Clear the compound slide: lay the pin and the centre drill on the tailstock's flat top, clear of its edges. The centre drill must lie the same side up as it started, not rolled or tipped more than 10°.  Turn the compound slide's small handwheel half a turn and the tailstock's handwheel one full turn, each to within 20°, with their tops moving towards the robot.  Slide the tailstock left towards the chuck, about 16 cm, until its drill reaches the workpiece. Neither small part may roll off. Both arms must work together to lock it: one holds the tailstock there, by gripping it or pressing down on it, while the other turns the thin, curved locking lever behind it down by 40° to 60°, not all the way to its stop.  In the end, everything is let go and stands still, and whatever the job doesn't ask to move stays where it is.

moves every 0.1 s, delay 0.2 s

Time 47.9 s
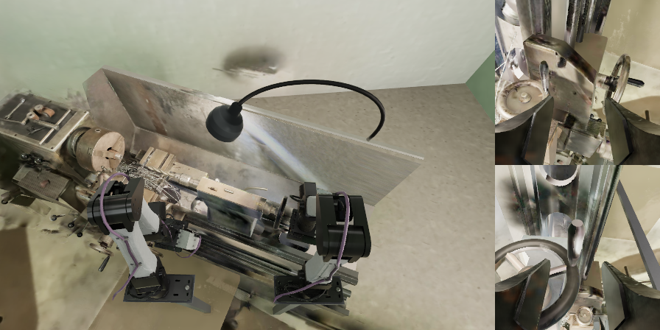C559 R542752331500600496472496404056 L426769334516595526480529406057

R501515512506500500500 L496498549519503501500
R501513513506500500500 L496498544516502502500
R501514511506500500500 L498501537512502502500
R500513509505500500500 L498500531510502501500
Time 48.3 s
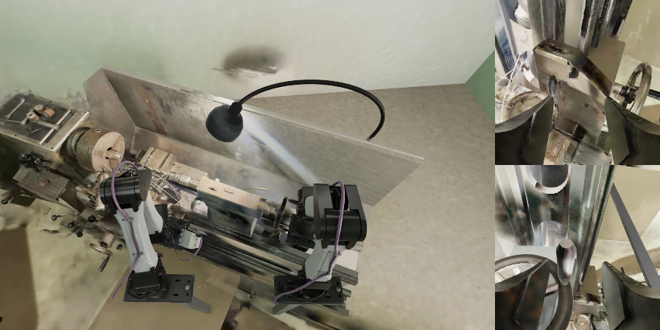C559 R542757330500600495472495404056 L426773341517592535479538410057

R500511509505500500500 L498499528509502501500
R500509509505500500500 L499500526508501501500
R501509508505500499500 L499500525508501501500
R501509507504500499500 L500500525508501501500
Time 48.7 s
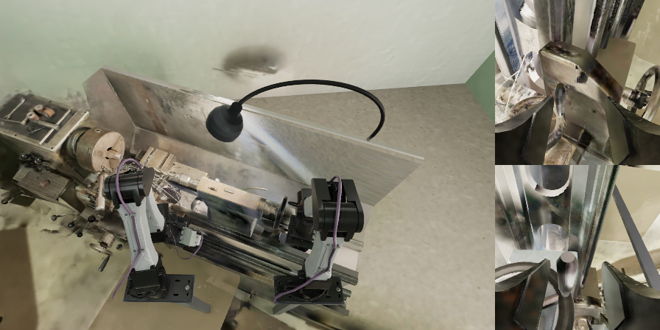C559 R542761330500600495472495404056 L426776344516592537479540411057

R501508507504500500500 L499499524507501501500
R501505507504500500500 L498496523507500501500
R501503507504500499500 L497494521507500501500
R500502507504500499500 L497494519507500501500
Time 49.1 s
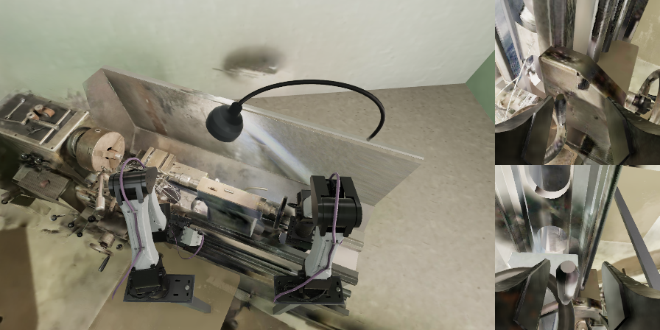C559 R542763330500600496472496404056 L427778345517591537478541411057

R500502505503500500500 L497494518506500501500
R501502505 L497494517506500501500
R501502505 L497494517506500501500
R500502505 L497494517506500501500
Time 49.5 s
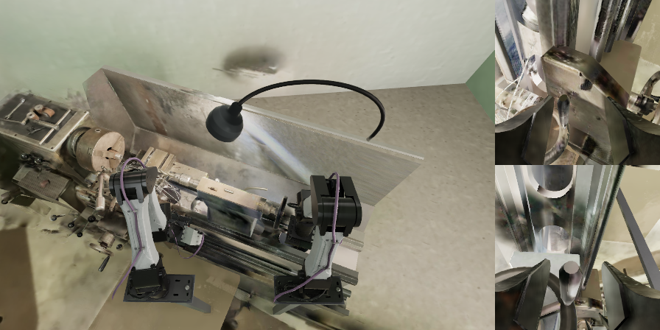C559 R542763331500600496472496404056 L427778346517591538478541412057

R500502505 L497494517506500501500
R500501505503500500500 L497494517506500501500
R500501505503500499500 L497494517506500501500
R500501505503500500500 L497494515505500501500
R501502505 L498495512504500501500
R501501505503500500500 L498497507
R500501505 L499497505
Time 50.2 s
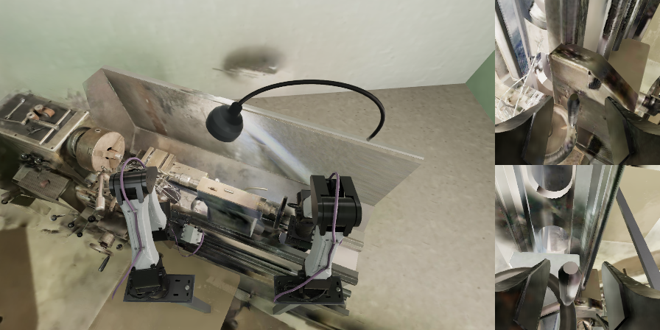C559 R542763331500600496472496404056 L426777349516590541477544413057

R500501505503500499500 L498497505
R500501505503500499500 L498497504
R501502505 L499498504
R501502505 L499498504
R501501505 L498498504
R501501505 L498498504
R501501505 L499498504
R501501505 L499498504
R501501505 L499498503
R501501504 L499498503
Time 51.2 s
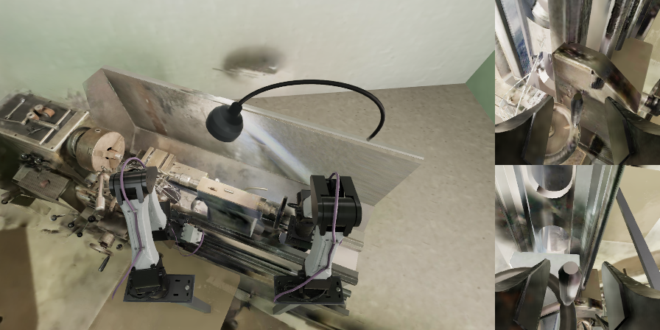C559 R542763331500600497472497404056 L426777349516589542477545413057

R501501503 L499498503
R500501502 L499498503
L499498503
L499498503
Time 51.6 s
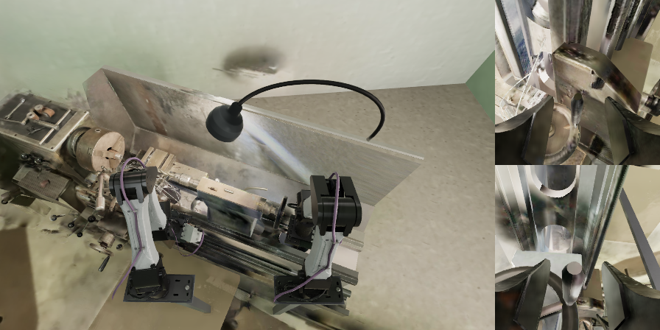C559 R542763332500600498472499404056 L426777349516589542477545413057

L499498503
L499498503
L499498503
L499498503
L499498503
L499498502
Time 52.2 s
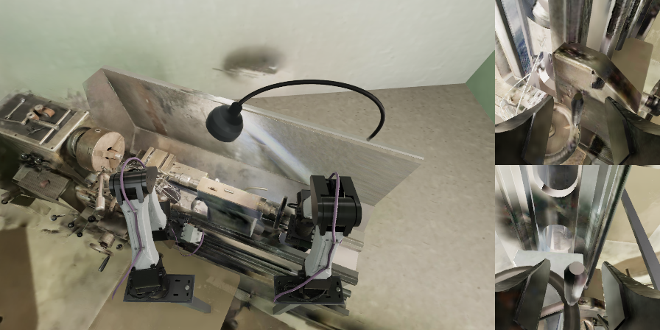C559 R542763332500600499472499404056 L426777349516589542477545414057

L499498502
L499498502
R501500500500500500460 L501498501501500501460
R501500500500500500460 L503498501501500501460
R501500500500500500471 L503498500500500501468
R501500500500499500492 L500499499500499501491
R501500500500499500493 L499499500500499500495
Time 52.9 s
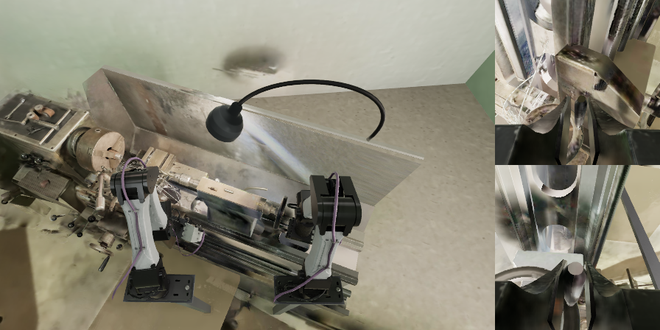C559 R542763332500600499471499404019 L427777350516589542476545414015

R501500500500498500493 L499498502
L500498502
L500498502
R504509508 L503501510
R507517517 L507504519
R509524525 L508503525
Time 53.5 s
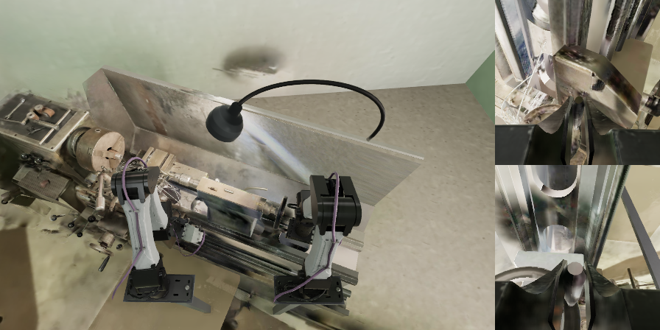C559 R542764332500600499470499405018 L427777349516590541476544413012

R512525531 L510501530503499499500
R513521535504497499514 L510496535505500498500
R513517538505496499500 L511493540507500498500
R514512541506497498500 L512491543507501498504
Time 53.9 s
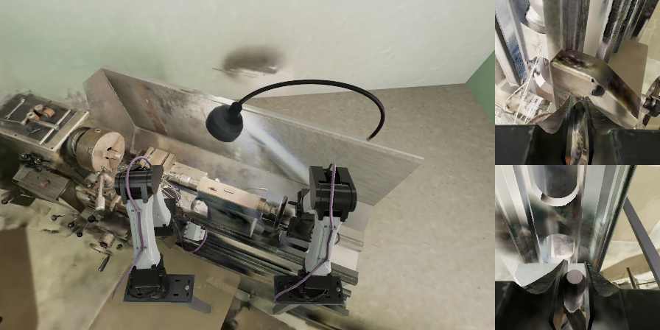C559 R543772336498600493470493405020 L428780350513593536477538410011

R516508544506499498489 L512489545507502498500
R518504548507500498488 L512487546507502499500
R519502553508500498492 L511485547507502499500
R522497559509501498500 L512482549508502499500
